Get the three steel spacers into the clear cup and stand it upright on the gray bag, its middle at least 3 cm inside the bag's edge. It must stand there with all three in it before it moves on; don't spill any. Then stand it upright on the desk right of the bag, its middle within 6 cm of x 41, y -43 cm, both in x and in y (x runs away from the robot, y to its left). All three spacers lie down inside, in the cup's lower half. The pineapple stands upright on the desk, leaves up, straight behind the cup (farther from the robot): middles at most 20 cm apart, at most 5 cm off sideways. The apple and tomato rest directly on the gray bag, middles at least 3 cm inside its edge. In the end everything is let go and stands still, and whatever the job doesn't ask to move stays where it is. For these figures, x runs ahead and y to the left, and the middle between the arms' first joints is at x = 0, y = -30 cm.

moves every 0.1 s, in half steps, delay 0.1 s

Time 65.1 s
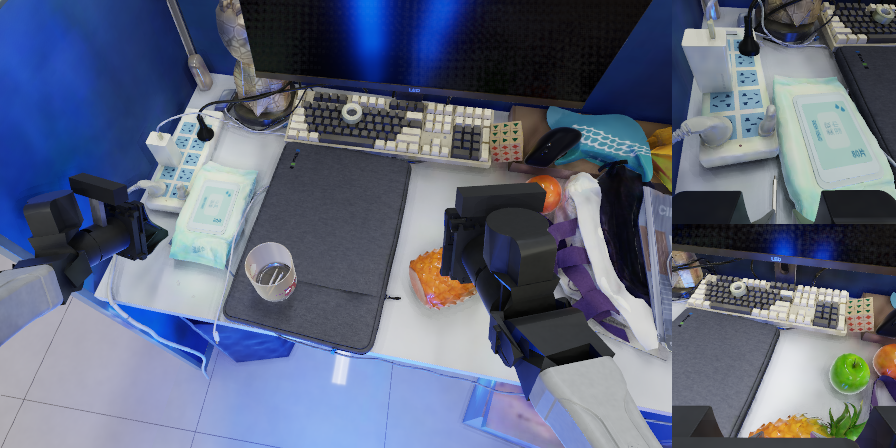C562 R548645322496552585600500505039 L420677345538555574592486463014

hold
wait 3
L500516506500500500505
L499530513500500500505
L497542514
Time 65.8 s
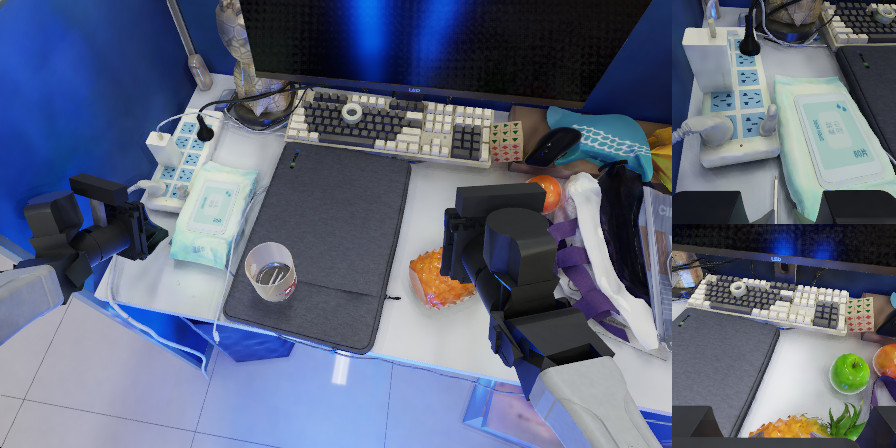C562 R548645322496552585600500505039 L420679345538555574592486463019

L499542513
L499532510
L499522510
L499516507
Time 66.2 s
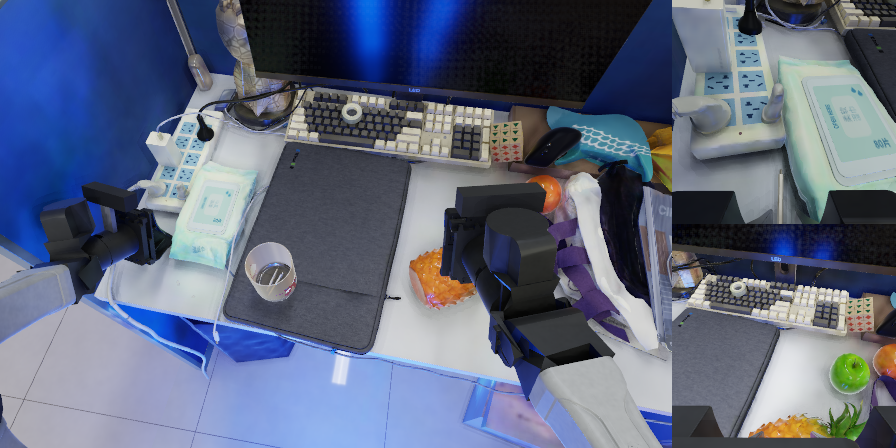C562 R548645322496552585600500505039 L420687346538557573592485464019

L499514507
L500510506
L500508503
L501510499
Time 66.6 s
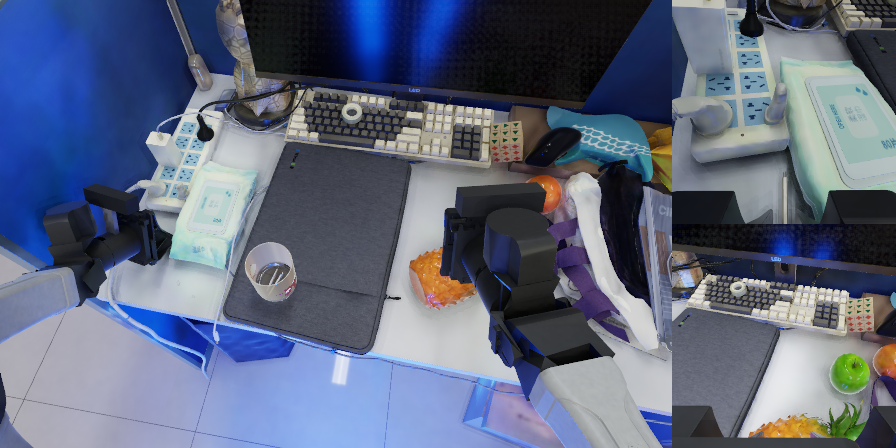C562 R548645322496552585600500505039 L420687347538554575592486463019

L501510496
L501510496
L501510496
L501510496
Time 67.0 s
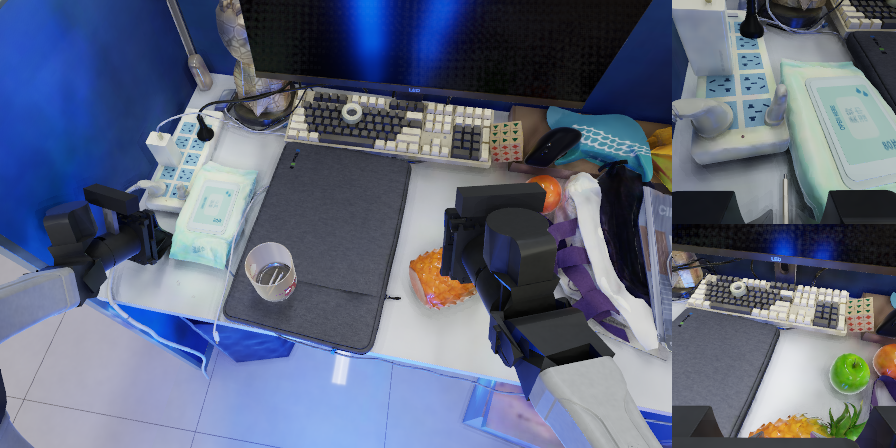C562 R548645322496552585600500505039 L420687348538554575592486463019

L501508496
L501508496
L501508496
L501508496
L500508494
L500508494
L499508496496500501482
L500508494496500501482
L500506494496500499493
L500506494
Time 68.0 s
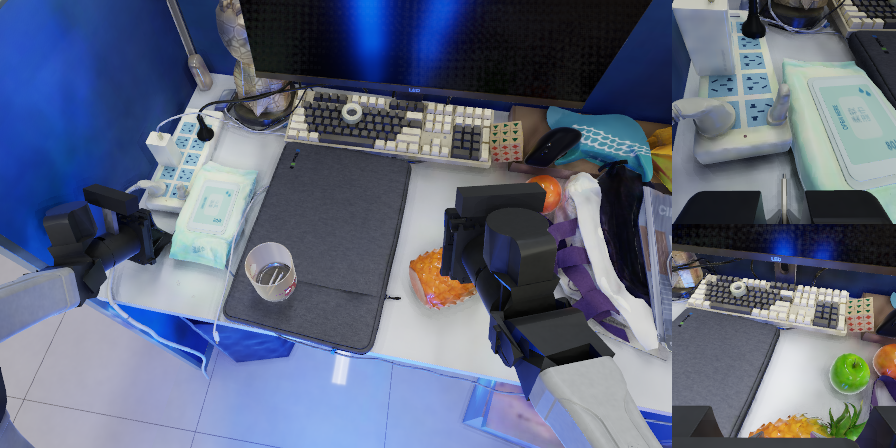C562 R548645322496552585600500505039 L419688348538554575592487463003

L500506494
L503506494
L503506494
L503506494
L503506494
L503506494
L501506493
L500506494
L501506493
L503506494
L503506494
L503506494
L503506494
L503506494
L503506494
L497482494497500500497
L491456494500500500497
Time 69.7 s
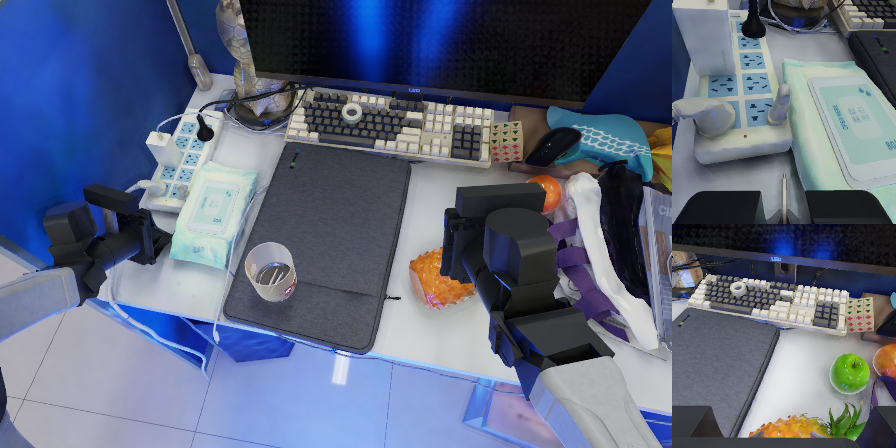C562 R548645322496552585600500505039 L419688348538554575592486463003

L490426490
L489398486
L491364489510500501497
L494328503521502504497
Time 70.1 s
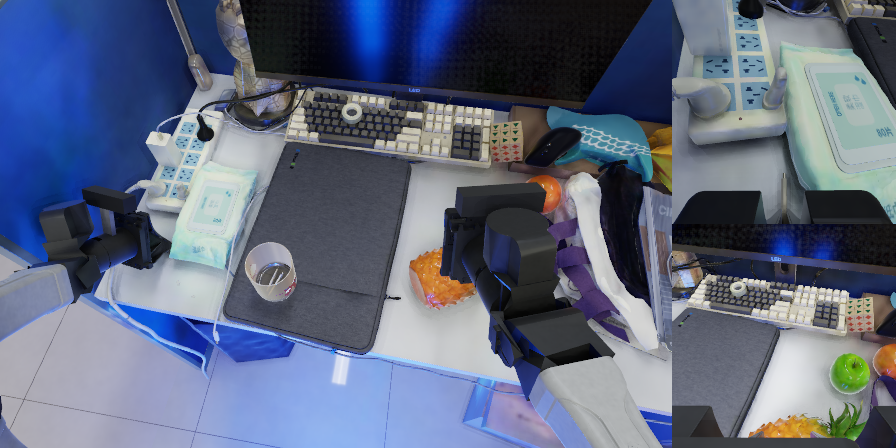C562 R548645322496552585600500505039 L419687341539563567592479466003

L511316517523504511497
L527324521517504517497
L548344514509504523497
L566364501500504525497
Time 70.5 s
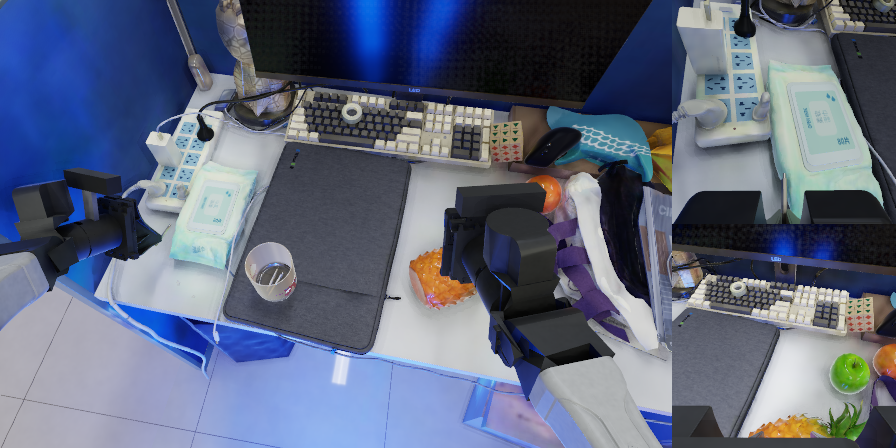C562 R548645322496552585600500505039 L423670340539566564591480465003

L569372490497502528497
L561368487497498528497
L562368483497494528497
L569374478497492528497
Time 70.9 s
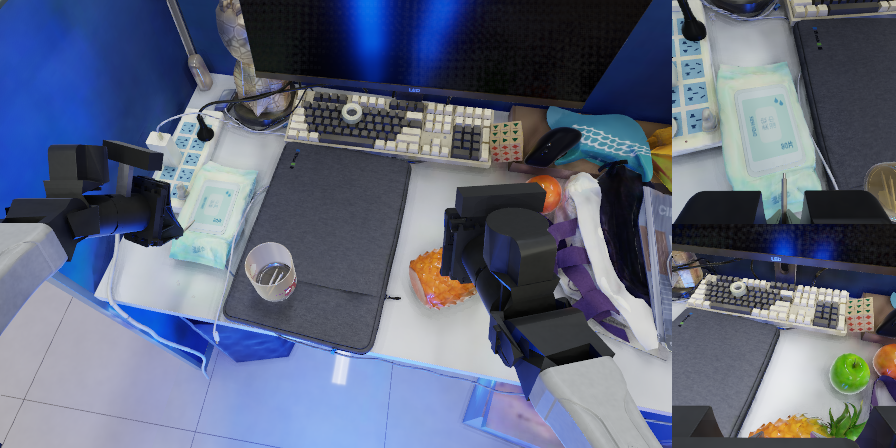C562 R548645322496552585600500505039 L438658336536578551590485460003

L586398467492490528497
L597422458486490528497
L600454453482490527497
L597468450483488526497
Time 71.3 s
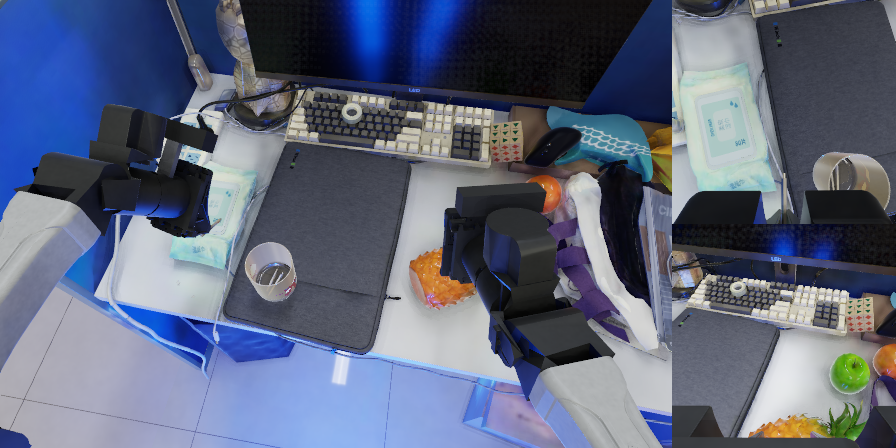C562 R548645322496552585600500505039 L457648328526588539590493457003

L583480456489486520497
L575484467497484514497
L555482487507484507497
L542476505514486503497
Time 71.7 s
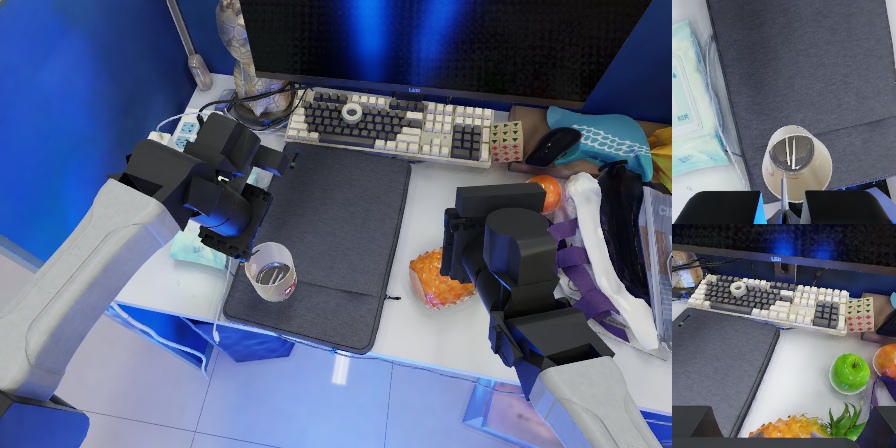C562 R548645322496552585600500505039 L470652316514596523591497458003

L527466524521488496497
L519460538527490493497
L517456542528492491497
L517456545530492490497
